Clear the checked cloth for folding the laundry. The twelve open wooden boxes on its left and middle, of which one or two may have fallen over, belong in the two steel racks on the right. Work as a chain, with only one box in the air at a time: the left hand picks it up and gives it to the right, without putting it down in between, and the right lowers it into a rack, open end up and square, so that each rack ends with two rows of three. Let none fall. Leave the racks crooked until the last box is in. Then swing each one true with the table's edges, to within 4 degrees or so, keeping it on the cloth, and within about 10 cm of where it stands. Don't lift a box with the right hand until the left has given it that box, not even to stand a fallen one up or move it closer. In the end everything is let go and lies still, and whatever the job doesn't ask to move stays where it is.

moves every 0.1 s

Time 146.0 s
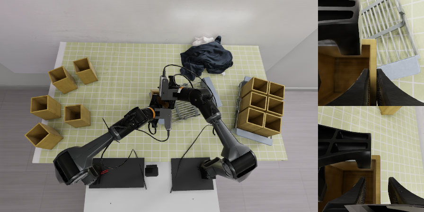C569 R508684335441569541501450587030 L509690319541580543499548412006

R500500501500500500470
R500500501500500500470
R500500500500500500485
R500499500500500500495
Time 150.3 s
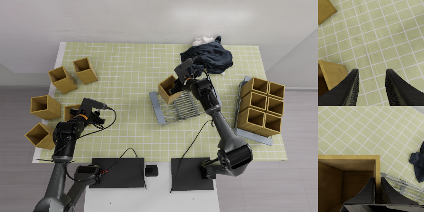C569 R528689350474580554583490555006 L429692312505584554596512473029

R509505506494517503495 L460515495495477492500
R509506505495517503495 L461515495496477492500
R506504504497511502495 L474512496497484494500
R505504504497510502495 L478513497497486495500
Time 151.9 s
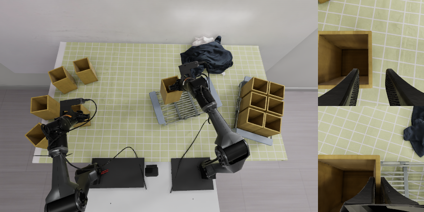C569 R531695351486585550596500528006 L408703311494587549599499513029

R500503505 L498504501
R500502505 L498504500
R500502505 L498504500
R501502504 L499504500
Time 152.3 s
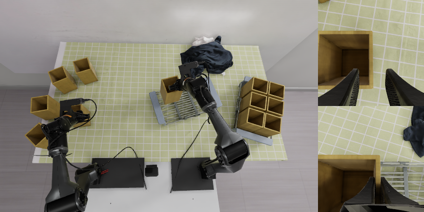C569 R531695351486585550596499528006 L408703311494587549599499514029

R500501503 L499503500
R500501502 L500502500
hold
hold
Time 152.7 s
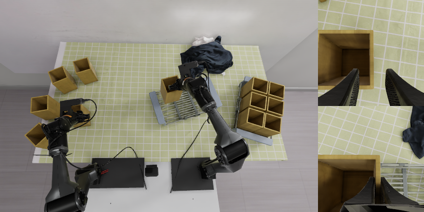C569 R531696352486585551596499528006 L408704311494587548599499514029

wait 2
R496502499 L499509505
R492504499 L499518510500499499500
R491507499 L498525514
R491509499 L498527516
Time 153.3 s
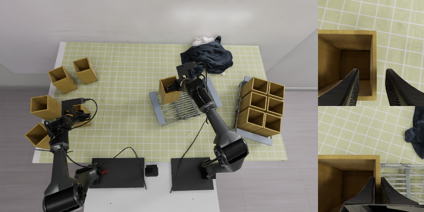C569 R529697351486585551596499528006 L406710314494588548599498516029

R494510499 L499523515
R496510500 L500518514
R497515502 L501512510
R498519504 L501508507
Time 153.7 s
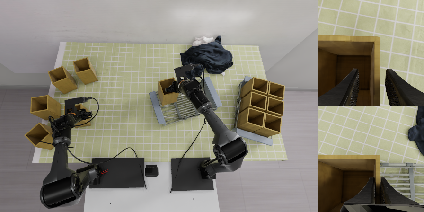C569 R528700351486585551596498528006 L406716317494588548599498516029

R498523504 L501503504
R499522504 L502501502
R499518503 L502500501
R499514502 L502500501
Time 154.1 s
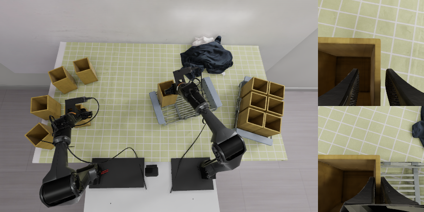C569 R527709352487585551596498528006 L406717318494587548599498516029

R500511501 L502500501
R500509501 L502500501
R500508501
R500507501
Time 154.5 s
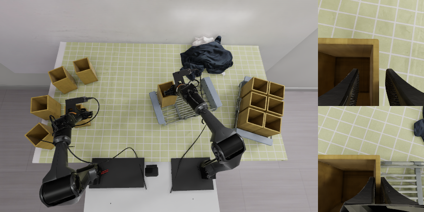C569 R527712352486585551596498528006 L406717318494587548599498516029

R500507500
R500508500
R500505500
R500503500
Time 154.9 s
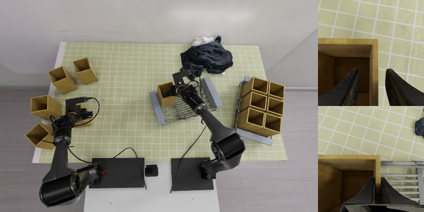C569 R527714352486585551596499528006 L406717318494587548599498516029

hold
hold
hold
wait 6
R501501499499500500525 L500500500500500500471
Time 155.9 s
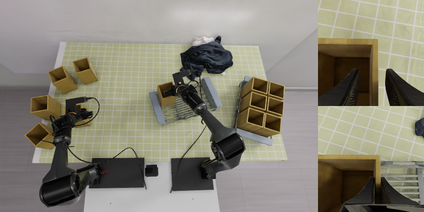C569 R527714353486585552596499528010 L406717318494587548599498516022

R501501499499500500525 L500500500500500501471
R501501499499500500517 L500500500500500500485
L500500499500500500495
L500500499500500500495
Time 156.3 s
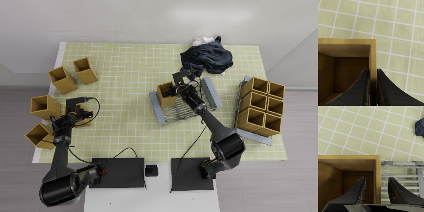C569 R527714353486585552596499528030 L406717318494587548599498515006

L500500499500500500495
hold
R501494494 L500491499
R503486490 L499482499
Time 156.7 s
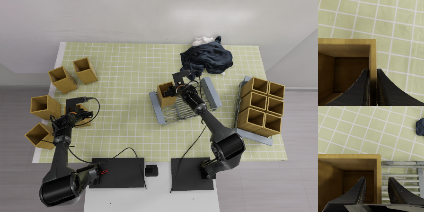C569 R527714352486585551596499528030 L406717318494588548599498515006

R505473482 L505471499500502501495
R506462476501498500500 L509461501502505502495
R498459476503491499500 L518461503505511505495
R490460479505484498500 L527466503506517507495
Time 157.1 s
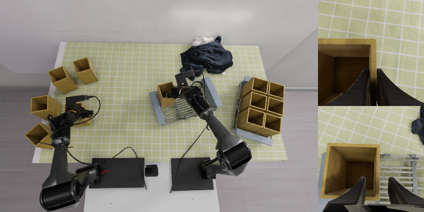C569 R528703345484584551594498533030 L411709318497588548600498509006

R483467484505479497500 L533474502506521507495
R481473487506477497500 L534479502505522508495
R480477489506477497500 L535481502506522508495
R479479490506477497500 L535482502506522508495
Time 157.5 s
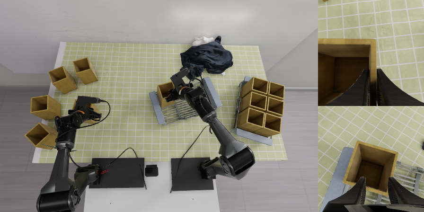C569 R523696341474582550583493555030 L423706318504587550599504484006

R478480490507478497500 L534483502507522508495
R477481490507478497500 L534485502507522507495
R477482491507477497500 L534485502507522507495
R477482491507477497500 L534486502507522507495
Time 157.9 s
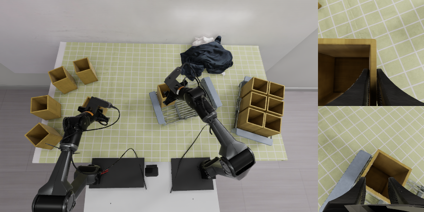C569 R516691338464580548566486574030 L434705318511586549591511461006

R477484491507477497500 L535485502508521507495
R476487491507477497500 L535484503509521507495
R476489492506477497500 L535484504509522506495
R476491492506477497500 L536483504510522506495
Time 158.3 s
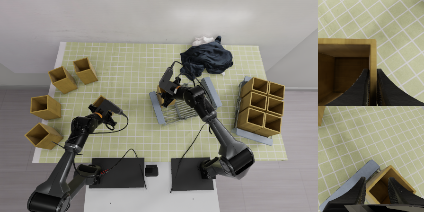C569 R509687336454578543544478587030 L446704317518586548578517440006

R476493492506478497500 L537484504510522506495
R476493492506478497500 L538486504509521505495
R476494492506477497500 L537487504509522505495
R476494492506477497500 L537486503509522505495
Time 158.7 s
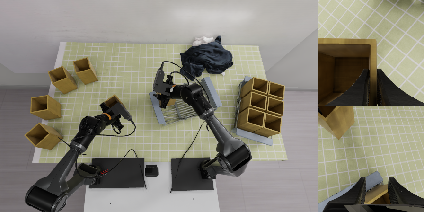C569 R502685334446576536521470593030 L458704316525585547560524424006

R476495492506477497500 L538486503509522505495
R476496492506478497500 L539486502509521505495
R483497494504484498500 L528486504508514503495
R485499494504486499500 L524487505508513502495
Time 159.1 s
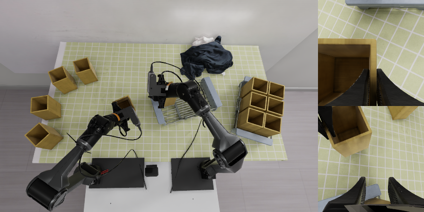C569 R496684332441576529499464593030 L468703315530585543542529414006

R486499495503487499500 L523487505508512502495
R485499496503487499500 L523487504508513502495
R487500496502490499500 L520486505507510501495
R489502497501493500500 L516486506507508501495
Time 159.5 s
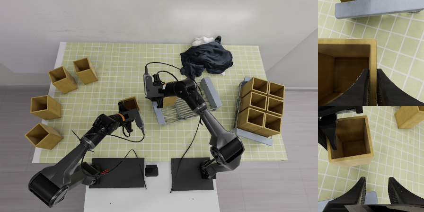C569 R493684332439575524487460591030 L474704315532585541531532410006

R489504498500495500500 L514486506507507500495
R490505499500496500500 L512487505506506500495
R490504500500496500500 L512487506506506500495
R490504501501496501500 L512486506506505500495
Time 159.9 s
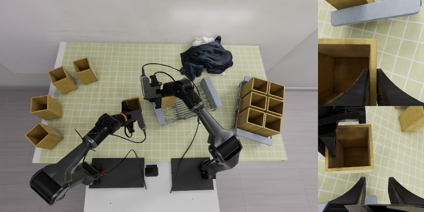C569 R490687331438576521482460590030 L477704315533585540525533409006

R490503501501497501500 L511486506506505500495
R491502501 L510487505506505499495
R493501501 L507487506506503499495
R495499502 L505487506505502499495
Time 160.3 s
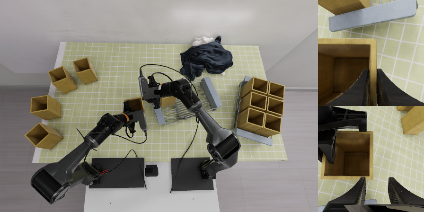C569 R489688331438576520480460589030 L479703314534585540521535409006

R497498502 L504487507505501498495
R497498502 L504487507505501498495
R497498502 L504487507505501498495
R497498501 L504487507505501498495
R497498501 L503489506504501499495
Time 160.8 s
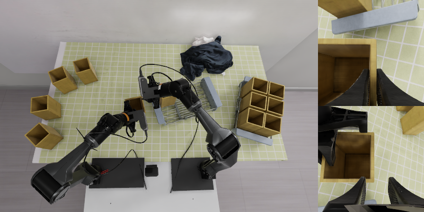C569 R488688332438576521480460589030 L480702315535584542521536409006

R498498500 L502492504503501499495
L501496502
hold
hold
